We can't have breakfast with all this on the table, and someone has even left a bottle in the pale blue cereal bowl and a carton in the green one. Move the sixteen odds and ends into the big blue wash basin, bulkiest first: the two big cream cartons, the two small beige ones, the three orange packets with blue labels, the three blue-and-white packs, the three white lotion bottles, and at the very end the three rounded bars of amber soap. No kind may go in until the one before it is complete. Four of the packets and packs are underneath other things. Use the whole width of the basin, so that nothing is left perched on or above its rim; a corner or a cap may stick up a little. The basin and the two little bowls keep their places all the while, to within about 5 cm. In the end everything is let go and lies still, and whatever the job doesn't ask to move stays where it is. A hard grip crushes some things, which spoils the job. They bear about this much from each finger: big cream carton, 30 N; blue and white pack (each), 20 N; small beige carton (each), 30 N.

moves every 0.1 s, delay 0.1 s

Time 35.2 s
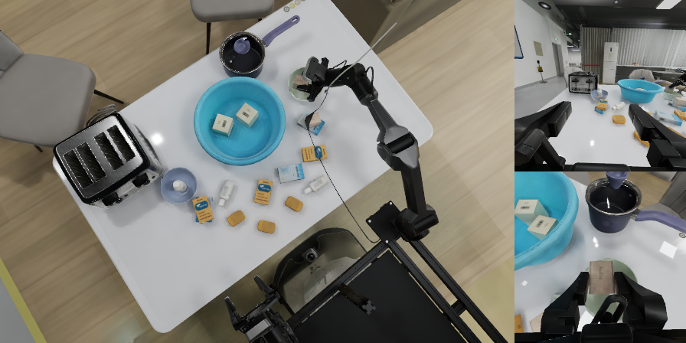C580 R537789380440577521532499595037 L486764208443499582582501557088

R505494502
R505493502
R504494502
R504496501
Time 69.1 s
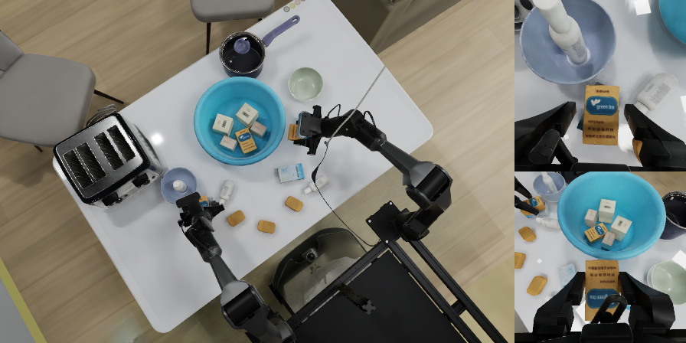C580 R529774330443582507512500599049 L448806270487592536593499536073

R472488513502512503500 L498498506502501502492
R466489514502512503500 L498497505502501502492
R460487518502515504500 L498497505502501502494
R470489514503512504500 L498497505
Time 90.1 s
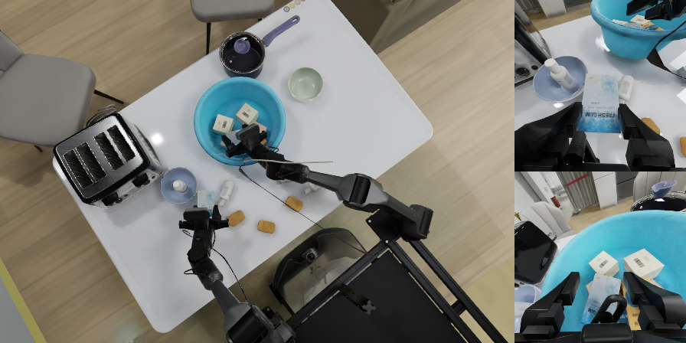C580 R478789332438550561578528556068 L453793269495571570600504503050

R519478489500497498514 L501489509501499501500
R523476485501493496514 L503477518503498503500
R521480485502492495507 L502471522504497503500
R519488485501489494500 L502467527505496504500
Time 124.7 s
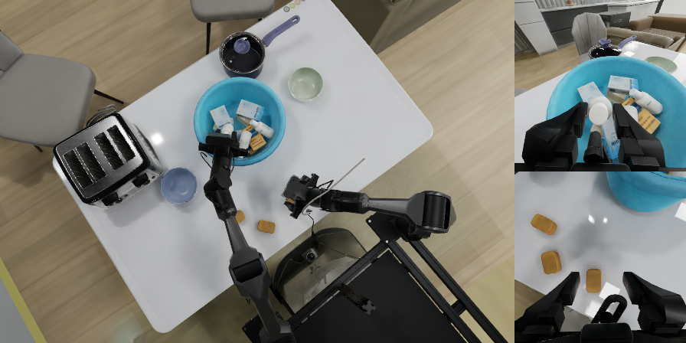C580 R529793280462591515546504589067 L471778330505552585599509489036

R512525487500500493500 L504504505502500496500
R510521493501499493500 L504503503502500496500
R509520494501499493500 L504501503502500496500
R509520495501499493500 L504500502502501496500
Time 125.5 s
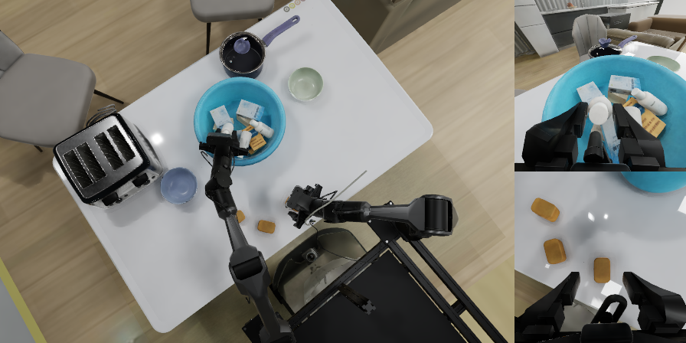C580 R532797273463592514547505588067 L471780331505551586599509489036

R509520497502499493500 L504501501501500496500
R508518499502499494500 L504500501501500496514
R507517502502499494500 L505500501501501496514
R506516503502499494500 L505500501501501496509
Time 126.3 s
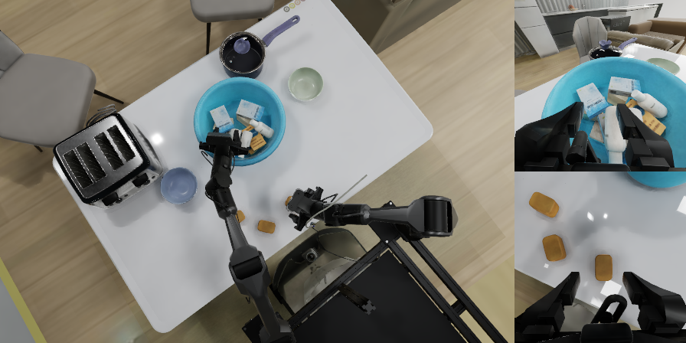C580 R533800272465592515547504588067 L471780332505549587599508490048

R505508501500500496500 L503503499
R503503501 L502504499
R502501501 L501503499
R501501500 L500503499
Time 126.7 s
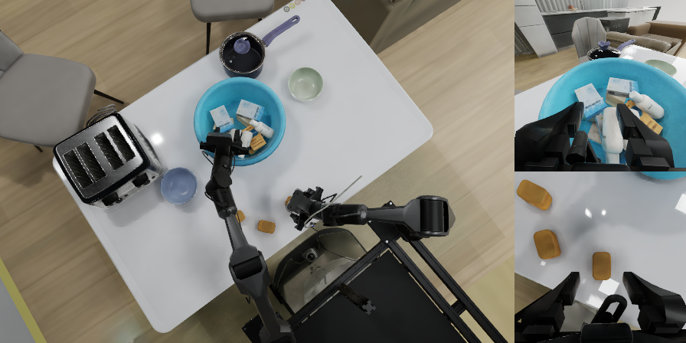C580 R534802272468593515547502588067 L472780332507549587599506489048

L500502499
hold
hold
hold
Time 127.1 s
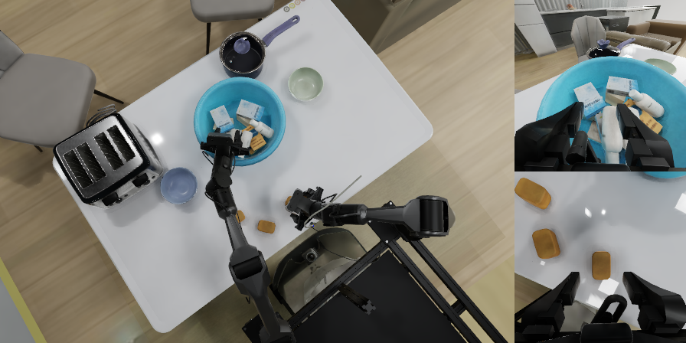C580 R535802272468594515547501588067 L472781332507549587599506488048

hold
R498510501 L499490495
R497520503 L499482489
R495525503 L501477476498503501519
R494524504 L501473466497506502519
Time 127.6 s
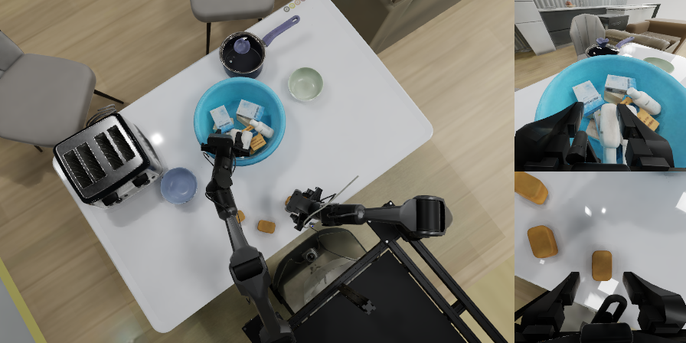C580 R534806272470594514546501589067 L473780330508551586599505488053

R495516505 L499478470497506503510
R496510504501501502494 L499489468496508503500
R496506504501501502494 L502499463493511503500
R497504504501501502493 L503505465493511503500
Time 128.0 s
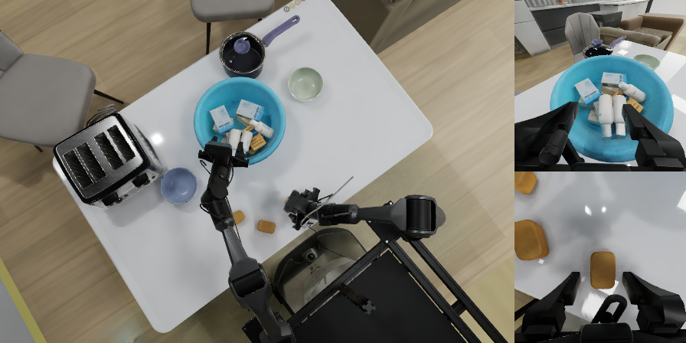C580 R534812272470594515546501589064 L473774320513555583598507480067

R497502503500501502488 L503509464493512503500
R498501502500501502490 L504512462492513504500
R498500502500501502495 L504513467493512503500
R498500503500501502488 L505517466492513502500
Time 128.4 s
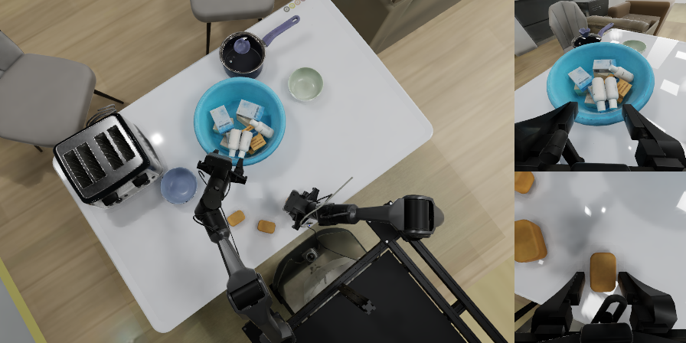C580 R533813272470594515546501589051 L473775308521561576594510467067

R498500503500501502494 L506521463491514503500
R499499503500500501488 L506520467492512502500
R499499502500500501488 L506522466492513502500
R499499501500500501488 L507525464491514502500
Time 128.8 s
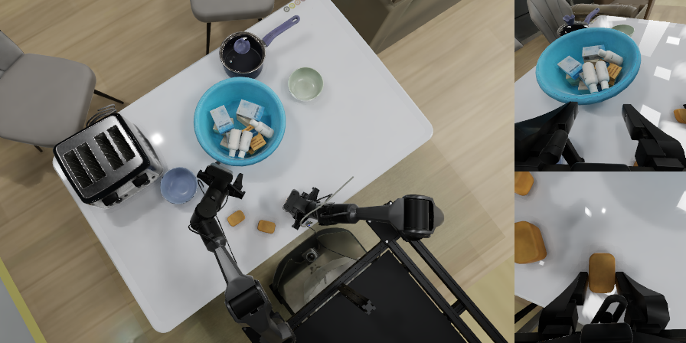C580 R533813273469594515547502588040 L474779298526567569589512455067

R499499501500500501494 L507523468492512501500
R500499501500500500494 L507525466491513501500
R500499500500500500494 L508526463490514501500
R500500500500500500504 L508523468491512499500
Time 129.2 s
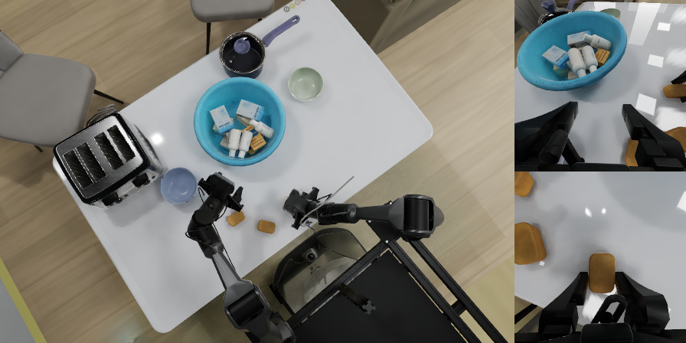C580 R533813273468594515547502588040 L474784288530573561582513444067

L509525466490513499500
L510527462490514499500
L510524468491511499500
R498490502501500501500 L510525466490512499500
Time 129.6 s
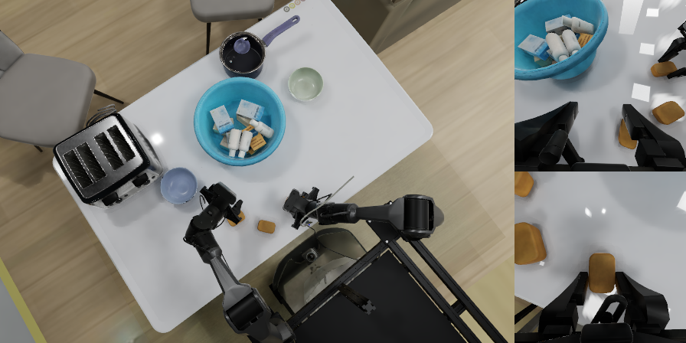C580 R533813273468594515547502588040 L474789279534579552574512433067

R497482503 L510526465490512499500
R497482503 L510523469491511497500
R495475504500500502500 L510522470491510497500
R494473504 L510520473491509496500
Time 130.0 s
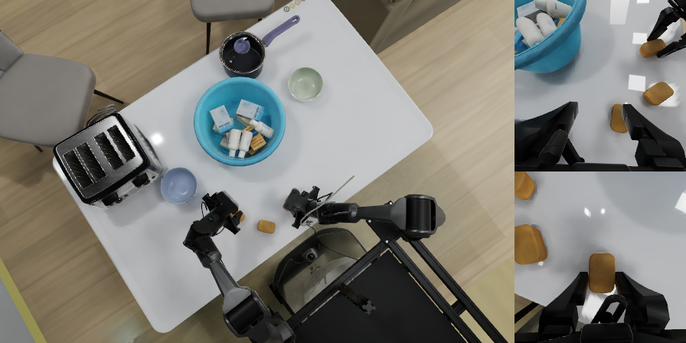C580 R533811274469594516547501588040 L475794271535583544566511426067

R494472504 L511520474491508496500
R494476502500500502500 L511518476492507495500
R495479502 L511517479493506495500
R496481502 L511515481493506495500
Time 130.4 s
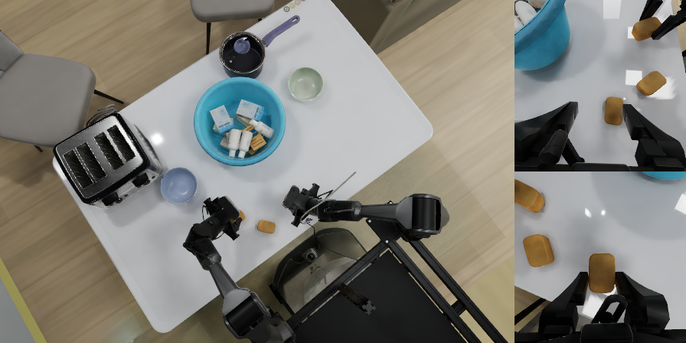C580 R532805275468594516547501588040 L475796266536585539561510422067

R496482502 L510515482493505495500
R495483502500500500500 L510514482493505494500
R495483502 L511515482493505494500
R496483502 L511514482492505494500
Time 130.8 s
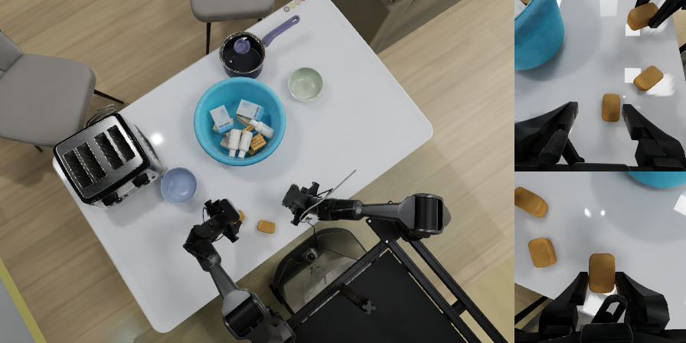C580 R531801276469594516547501588040 L475797264536586537559510420067

R497486501 L512514483492504494500
R497489500 L511513485493503494500
R497490499 L511512486494503493500
R497491499 L511511488494503493500
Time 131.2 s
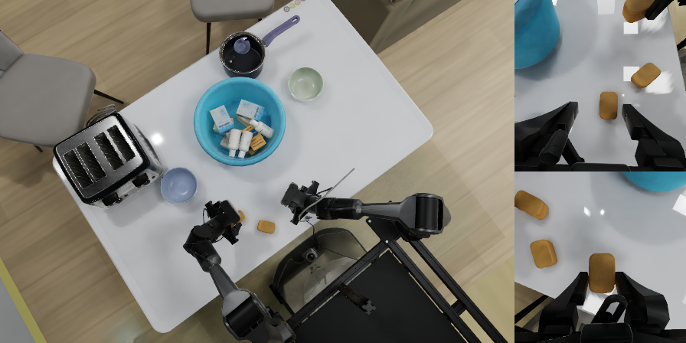C580 R531800277470594516547500588040 L475798263536586535557509419067

R497491499 L511511488494503493500
R497491499 L511511488494502493500
R497492499 L509511490495502494500
R498495500 L506509493496501496500
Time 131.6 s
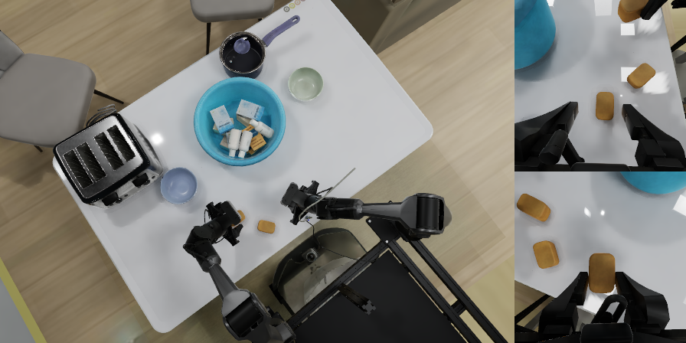C580 R530798277469594516547501588040 L476799261539586533556506418067

R499498500 L504506496497501498500
L502503498
L501502499
hold
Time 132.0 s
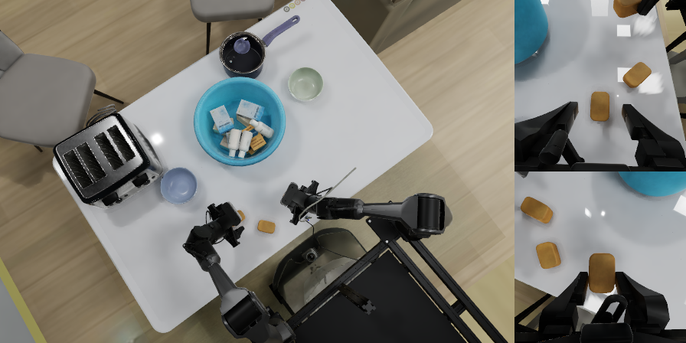C580 R530798276468594516547501588040 L477800260541586530556502417067

hold
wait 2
R495489509500501502500 L502507502500500499500
R490477518501501504500 L503516504499500498500
R490475519501501504500 L503518504
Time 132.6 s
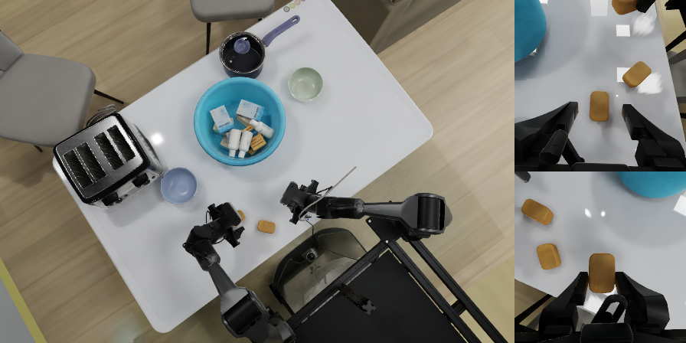C580 R529796278468593516547502588040 L478802260542586529556501417067

R488474523502501504500 L504518506
R487476527502501503500 L504516508
R486476530502501502500 L504516508
R485479532502501502500 L503512506502500500494
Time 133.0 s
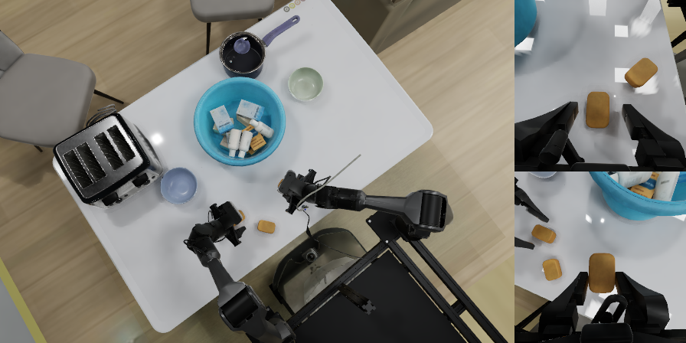C580 R525787286463591518549502587040 L479808260544586527556498417067

R485482532 L503509505502500500494
R484481532501501502500 L502506505502500501493
R489488522 L502504504
R488488522501500502500 L501502504501500501489
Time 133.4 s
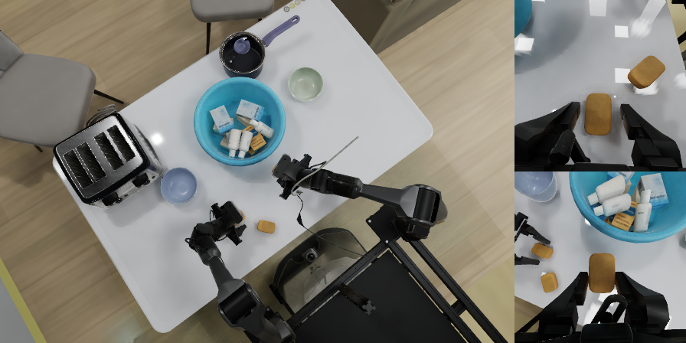C580 R520779297461590520550502587040 L479811261544585528556498417059

R485486526501500502500 L501501503501500500491
R482482532502501502500 L501501503501500500495
R487487523 L501500504
R486489524501501502500 L501499504502500501494
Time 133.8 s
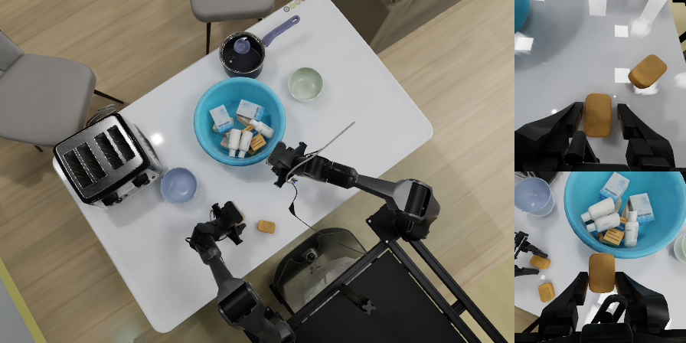C580 R515775306460589522551502586040 L480812261544586528556498417050

R483490528501501503500 L500499503502500501494
R480487535501501503500 L500499502501500501488
R486490525501500503500 L500499501500500500488
R486496525 L500500500500500500488
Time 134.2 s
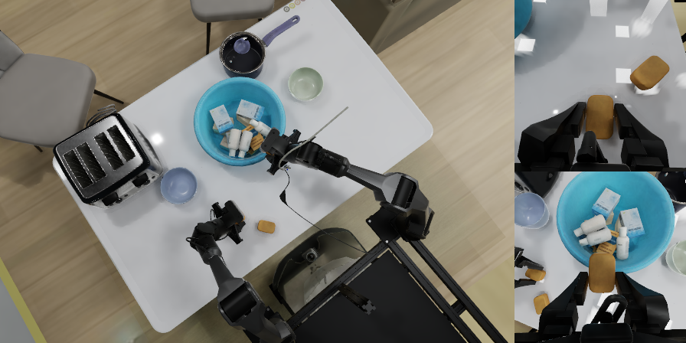C580 R510773315460588523552501585040 L480812262543585529556499417041

R483502528501500502500 L500499500500500500494
R482502528 L500500500500500500494
R486513523500501501500 L500500500500500500494
R488522518499501500500 L500500500500500500504
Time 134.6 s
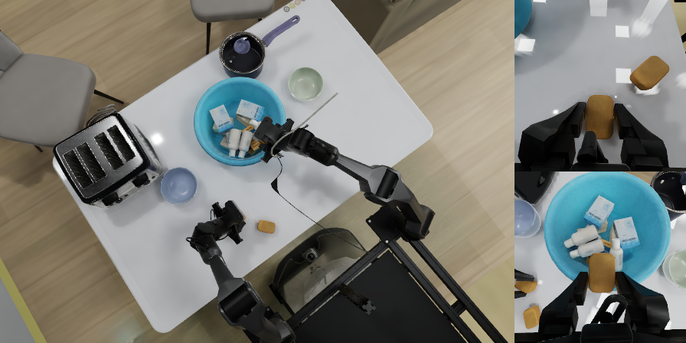C580 R505776324460589523552501585040 L480812262543585529556499417040

R489521513499500500500
R492517508499500500500
R494512505499500500500
R495506502 L502492502
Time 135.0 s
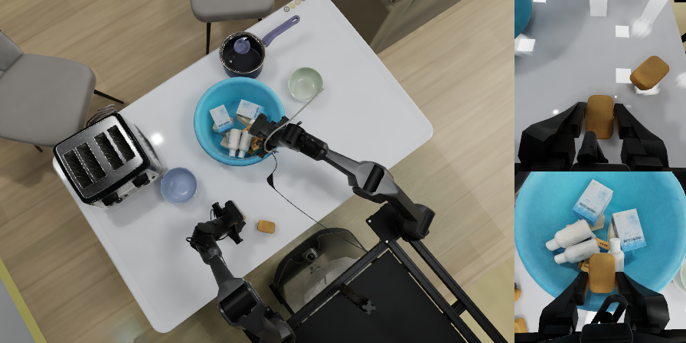C580 R503787329464591522553500585040 L480812262543585529556499417040

R496502501499500501500 L505485505501500501500
R497497500500500502515 L508477507
R497493500500500502515 L509472509
R498490499501500503510 L508473507
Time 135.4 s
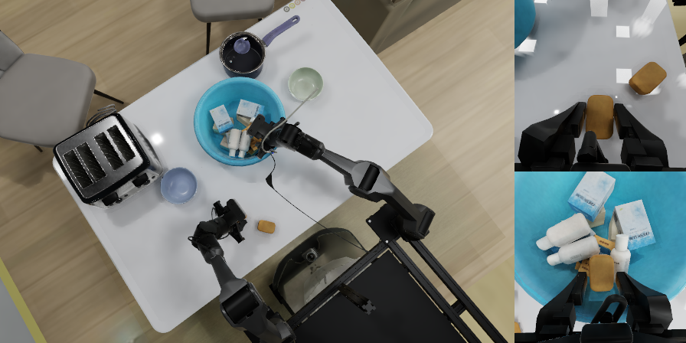C580 R503791329466592520553501585049 L481808263543585529556500417040

R498489499 L506481504
R498490499 L505484503
R497487500501500503500 L505486504
R497488500501500503500 L505485504
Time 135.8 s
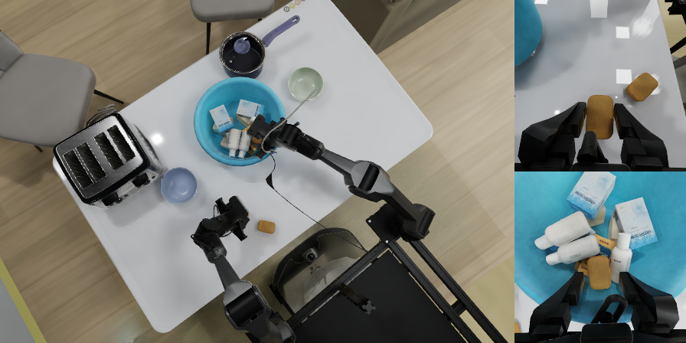C580 R503791329467592520553501585054 L484804265543585529556500417040

R498490500 L504486504
R499493499 L504486504
R499496499 L503487504
L503487504500500500500
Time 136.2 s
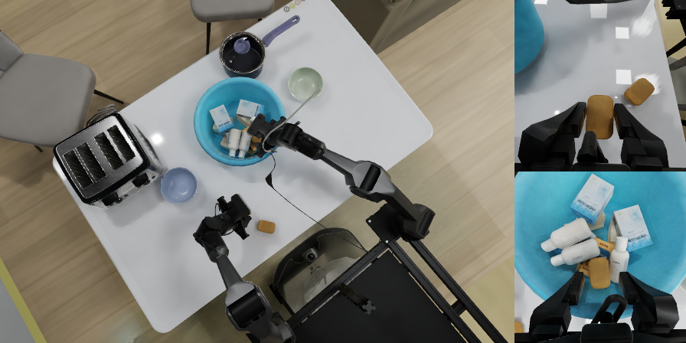C580 R502788329465591521553501585054 L485801266543585529556500417040

L502488503
L501491502
L500492502
L499493502
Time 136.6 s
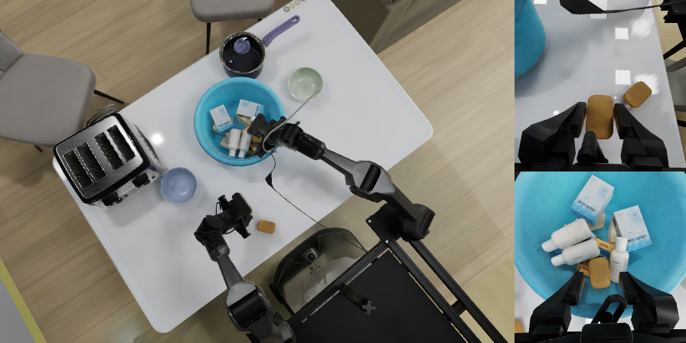C580 R502788329465591521553501585054 L486799267544585528556499417040

L499494502
L499494501
L499494501
L499495501
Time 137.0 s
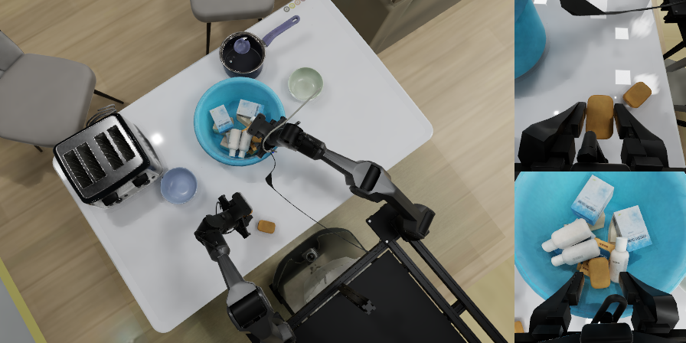C580 R502788329465591521553501585054 L486799267543585529556499417040

L499496501
hold
hold
hold
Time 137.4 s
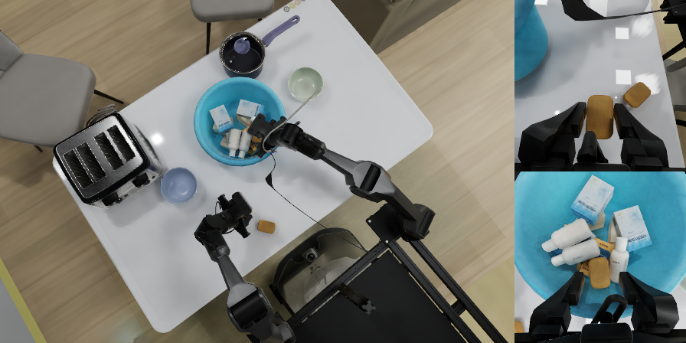C580 R502788329465591521553501585054 L486798267543585529556500417040

hold
R501493499500500501500 L497490511503495500500
R503486499501500502500 L494479521506490500500
R503483498 L493476524507489500500
R509476495502499504521 L492472532509484499500
R515471491502498504521 L489470540510481498500
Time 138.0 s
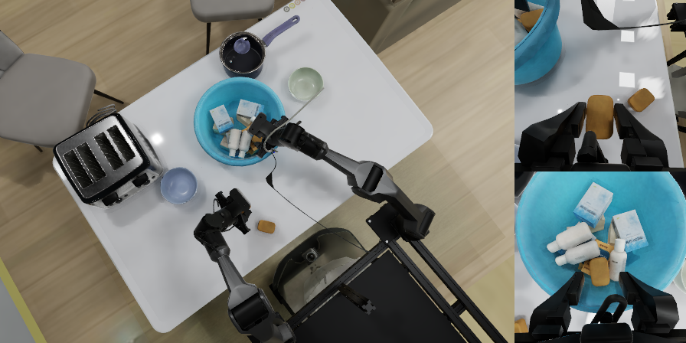C580 R503784329463590522553501585059 L485793272541584535562503421040

R521475488503496505511 L487468544511478497500
R524480488503495505500 L487468545511478497500
R520490491503496504500 L489476536509482498500
R522497492502496504500 L488477536510483498500
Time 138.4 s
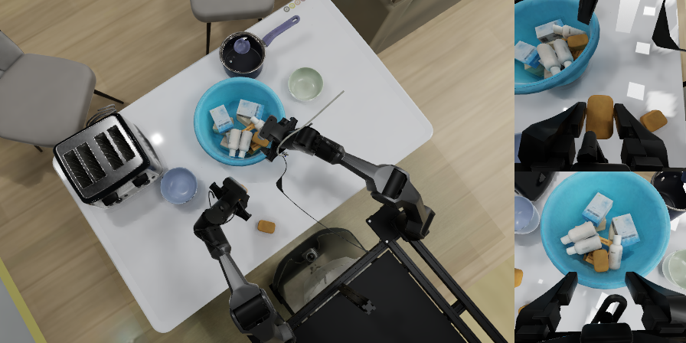C580 R509776324457588522550502587075 L483783283534580549576507435040

R526501490502495504500 L486477539510482498500
R523503491502495504500 L486479536510483499500
R524504491502495505500 L485477538510481498500
R525505489503495505500 L484476541511480498500
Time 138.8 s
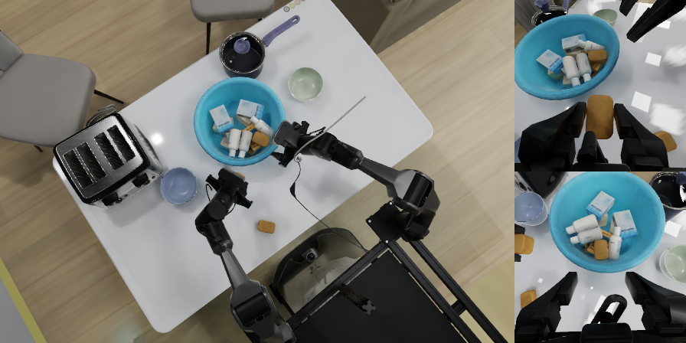C580 R518774320452585522545502589075 L481778292528576559585509448040

R522507491502496504500 L484478537511482499500
R522507490502496504500 L482478540512481499500
R523508490502496504500 L480478543513480499500
R518510492501497503500 L481480537512483500500
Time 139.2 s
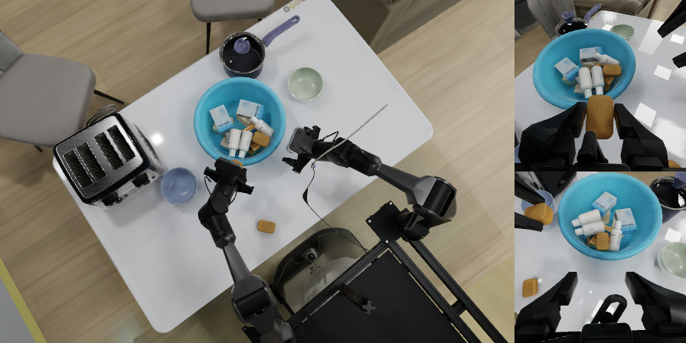C580 R526773316446581521540502592075 L479774302521571567592508462040

R519510492501497503500 L480479539513481500500
R521511491501497503500 L478477543515479501500
R516512494 L479478536514482502500
R515512494500498502500 L478478539516481502500
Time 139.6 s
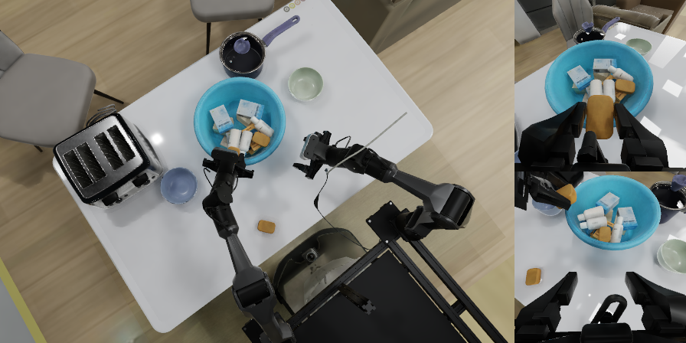C580 R534772312441578521535502594075 L477773312512566574597506479040

R516513494501498502500 L475477543518480502500
R517514493500498502500 L473475549521477501500
R516514494500498501500 L472473550523476501500
R513514495500499501500 L472474549525477501500
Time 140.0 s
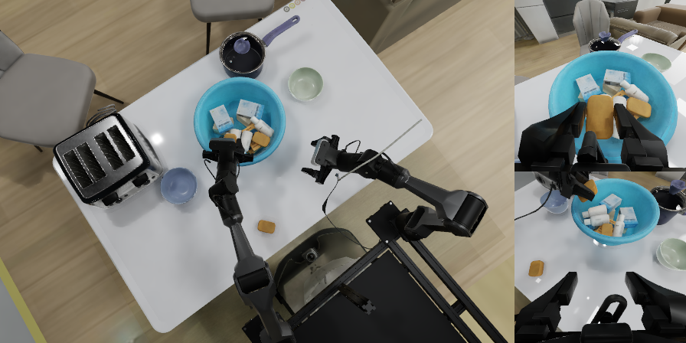C580 R540772308438575520532501595075 L474775324501559581600504496040

R511514497 L472473549527477502500
R508515498499500500500 L475475544526481503500
R506515499 L479474538525484503500
R503515501 L484467526522490505500
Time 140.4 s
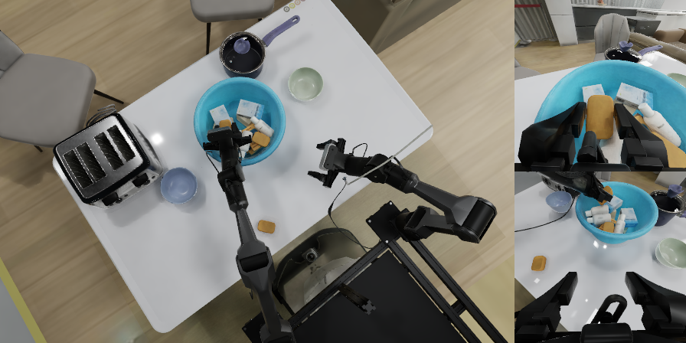C580 R544772306435573521529499596075 L469782338485550586598498518040

R502515502497501499500 L487466521519494507500
R502515502497501499500 L488462519518497509500
R501516502497501498500 L489455517518498510500
R500516502497501498500 L491458513516498509500
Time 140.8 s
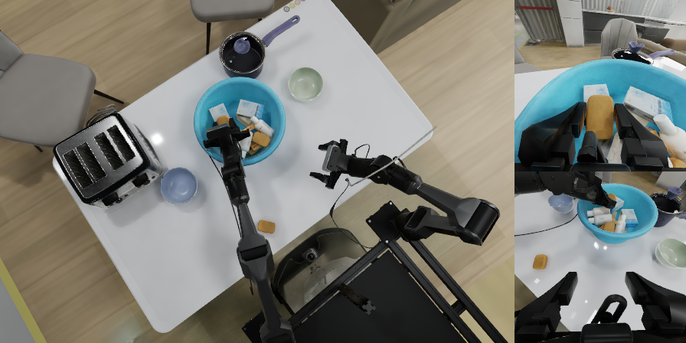C580 R545771305434572520529499596075 L467788343480546587597495525040

R500516503497501498500 L492461510514499509500
R500516503497501498500 L493464509513499508500
R499516503497502498500 L494466509513499508500
R499516503496502497500 L494468508512499508500
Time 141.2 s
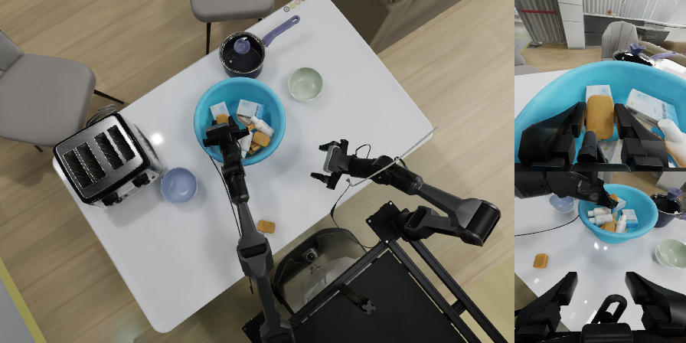C580 R546771305434572520528499596075 L467789344479544587597496525040

R499515503497501497500 L494470508511500508500
R499512502497501498500 L493473508511500508500
R500508501 L493473508511500507500
R500504500 L493473507510499507514
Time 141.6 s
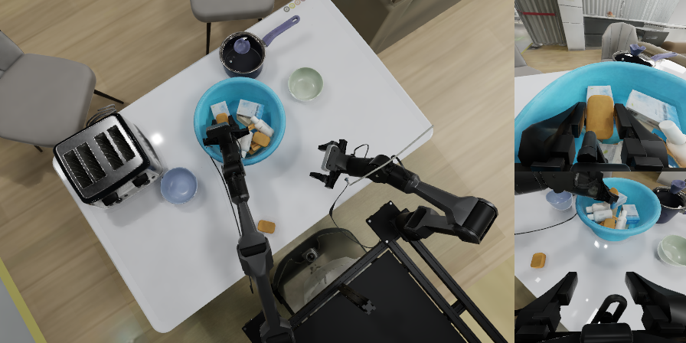C580 R545775306435574519529500596075 L466789345479543588597496525040

L493473506510499507514
L493471505510499507510
L493469505511499506500
L492469505511499506500
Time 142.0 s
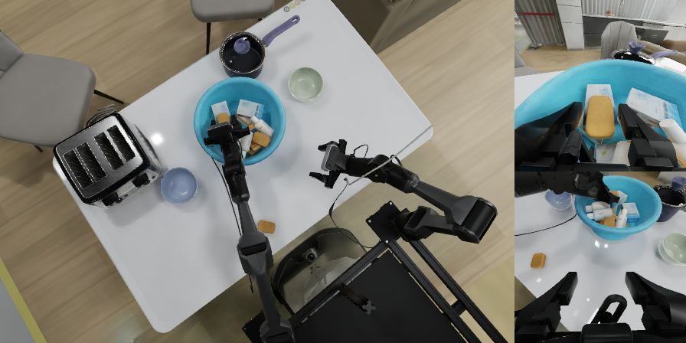C580 R545775306435574519530501595075 L467790345479544588597497524054

L493470505510499506500
L494472505509499505500
L495473504509499504500
L496476504508499503500
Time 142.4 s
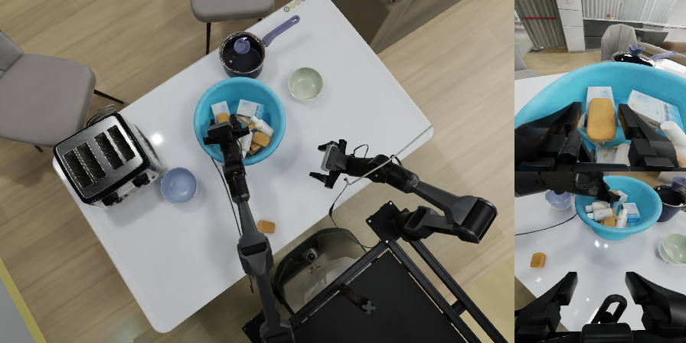C580 R545775306435574519529501596075 L466788346478541589597499525054

L497482502506500502500
L498488501503500501500
L499492500
L500496500
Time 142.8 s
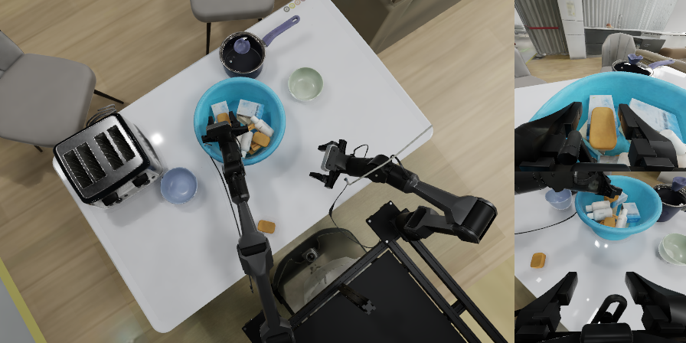C580 R545775306435574519529501596075 L465784347477535591597499525054

hold
hold
hold
R492504490500499499494 L503492494
R483508479499498498494 L504484488
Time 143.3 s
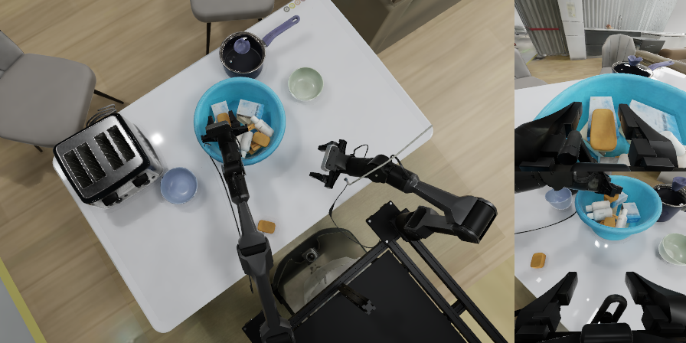C580 R545775306435574519529501596074 L465783346477535591597499525054

R476511470498497497495 L501478479497500499534
R474512468498497497500 L496475473495499499534
R476509473500498498500 L493481473494499498520
R475506474500498499500 L489492467492498498500
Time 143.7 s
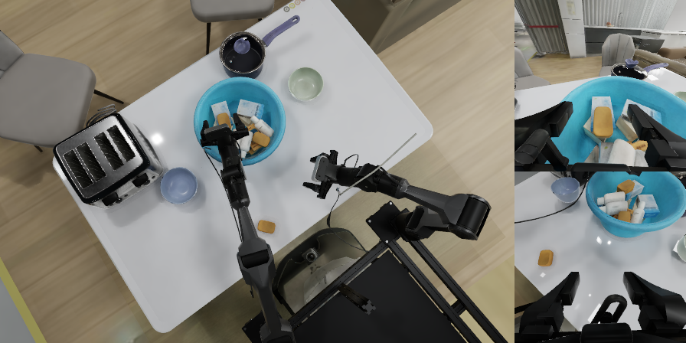C580 R539780296438577515527503596069 L466775340477538590597499525086

R475505475501498499500 L488504462490497497500
R474505473501497499500 L488511458488497496500
R474505473501498499500 L488513457489497496500
R473504473501498499500 L488513456489497496500
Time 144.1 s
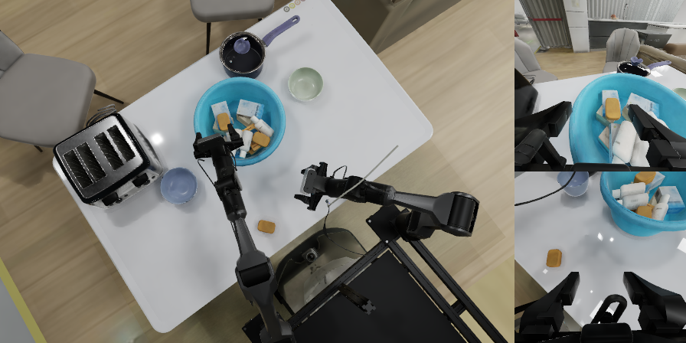C580 R533785287441580512525504597069 L462770328475545586596499529087

R473503474501498499500 L489515456490497496500
R475503474501497499500 L489517456490497496500
R477503474501497499500 L490520456490497496500
R479504474501497498500 L490521456489497495500
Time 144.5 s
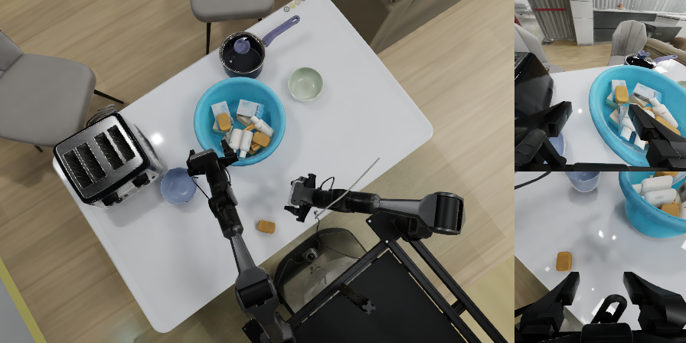C580 R525789278443582510524505597069 L457768314472551582595499533087

R479503476502498498500 L490522456489497495500
R480502476502498498500 L490524455489497495500
R481502477502498499500 L491525455489497495500
R482502478502498499500 L491527455489498494500
